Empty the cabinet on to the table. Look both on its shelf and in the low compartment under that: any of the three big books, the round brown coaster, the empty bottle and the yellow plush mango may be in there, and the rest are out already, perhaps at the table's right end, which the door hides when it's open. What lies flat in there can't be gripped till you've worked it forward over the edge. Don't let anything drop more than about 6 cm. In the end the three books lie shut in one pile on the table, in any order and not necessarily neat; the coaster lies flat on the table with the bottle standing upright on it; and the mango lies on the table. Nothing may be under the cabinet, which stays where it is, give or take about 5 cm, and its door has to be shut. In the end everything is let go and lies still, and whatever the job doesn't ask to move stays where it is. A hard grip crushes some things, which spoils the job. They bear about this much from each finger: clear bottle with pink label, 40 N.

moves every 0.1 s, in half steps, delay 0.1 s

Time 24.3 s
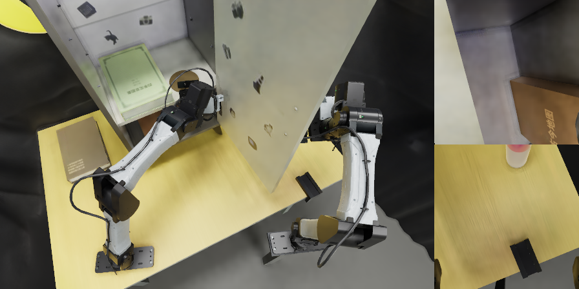C560 R575670357495589545600502507098 L474669399485547587504588453098

L508584475471512510500
L513584462469514511500
L517582453468518513500
L517582442466518513500
L522580429466522515500
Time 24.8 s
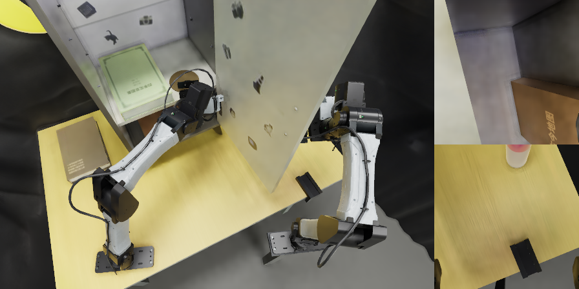C560 R575670357495589545600502507098 L474669399485546588505589454099

L526578422466522515500
L529576418466524515500
L524572430468522515500
L520570439468520513500
L513568450470516514500
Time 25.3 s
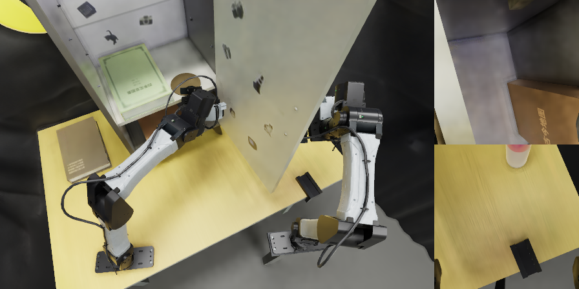C560 R575670357495589545600502507098 L477669392489547588502588453099

L510568457470514514500
L506554464475512511500
L503536470480510508500
L499518475487506505500
L497502479491504502500
L495478485502500500500
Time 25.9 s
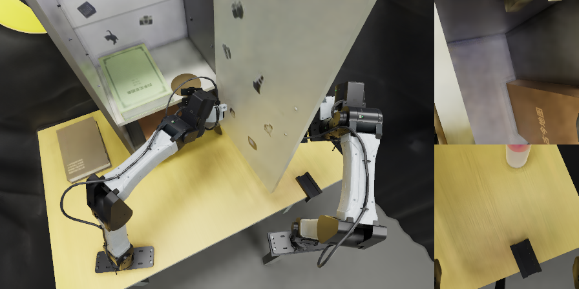C560 R575670357495589545600502507098 L477669391490547588501588453099

L494454488513496497500
L500440471528494496488
L502428455538494496488
L501434451536496496483
L497440460530496495489
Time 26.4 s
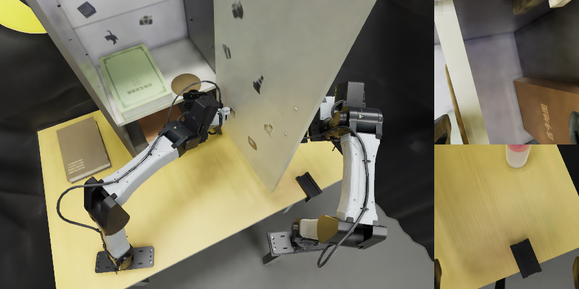C560 R575670357495589545600502507098 L479666386488539591500592460085

L491452477524494495494
L490468479517494496500
L490476479515496499500
L494478474513498499500
L491474475513500497500
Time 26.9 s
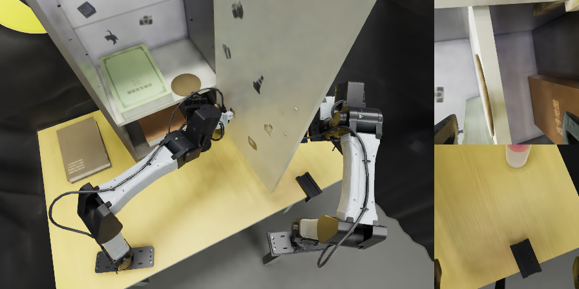C560 R575670357495589545600502507098 L481661382487528595500596471077

L490474481511500496500
L489476487509500496500
L490480490505498495500
L490484490
L490486490
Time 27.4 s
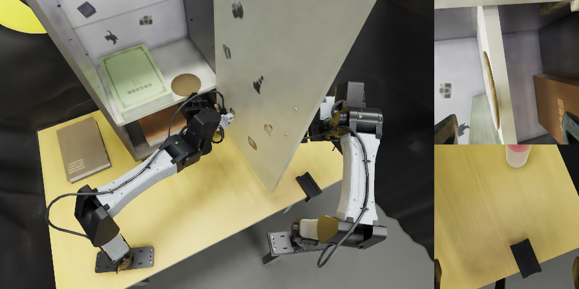C560 R575670357495589545600502507098 L481659381486525596500597475077

L490486490
L490488491
L494494492
L497502497
L500510500
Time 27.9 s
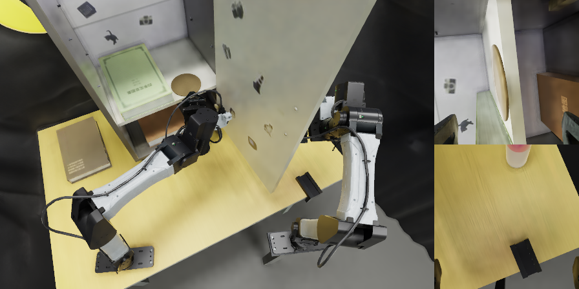C560 R575670357495589545600502507098 L479656380487523596502597477077

L502510500
L502508500
L502504500
L502504500
L502504500
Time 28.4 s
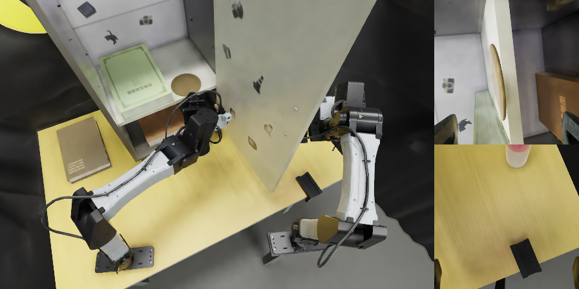C560 R575670357495589545600502507098 L479657380487524596502597476077

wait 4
L494510525
L487520546496500501500
L485528566492500500500
L482532580492500500500
L483526582492500498500
L484520578492502498500
L487512567495502497500
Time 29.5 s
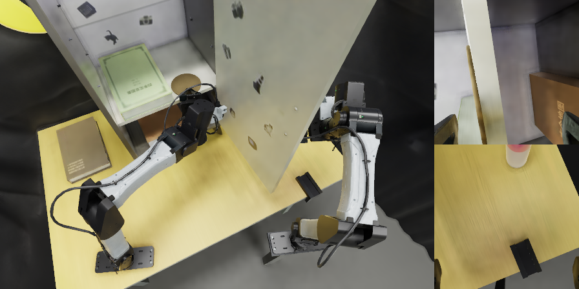C560 R575670357495589545600502507098 L475664391483528594503596472077

L488510555496502499500
L492504533
L499498522500502500500
L503514513495504503500
L504532511490504506500
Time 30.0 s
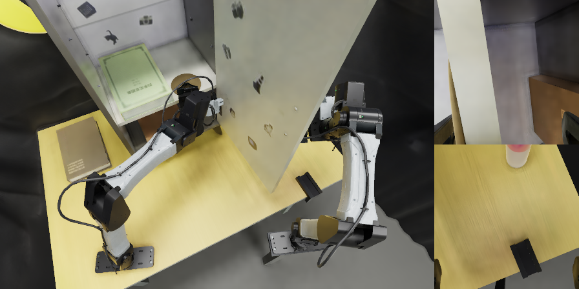C560 R575670357495589545600502507098 L473666397483531594504595470077

L503552507485504511500
L503566505481506512500
L502578500478506516500
L500598498473506519500
L510598490471510518500
